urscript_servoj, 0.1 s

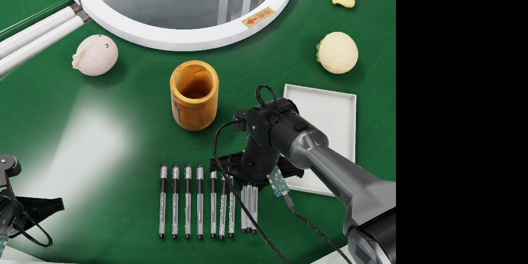R joints 26 112 -75 6 62 26, 304 -121 48, -9 4 -100, 4 100 4, 31. L joints -14 75 -36 13 46 -38, 227 286 76, 23 12 -97, -29 95 5, 9. Camera 7 -9 850, 45 -1 -89, 0 -100 2
servoj([0.4457, 1.9462, -1.3122, 0.1120, 1.0811, 0.4564]) # right
rq_move(160) # right
servoj([-0.2464, 1.3086, -0.6279, 0.2312, 0.8016, -0.6584]) # left
rq_move(227) # left

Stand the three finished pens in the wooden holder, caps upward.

servoj([0.4529, 1.8056, -1.2940, 0.0822, 1.0140, 0.4039]) # right
rq_move(173) # right
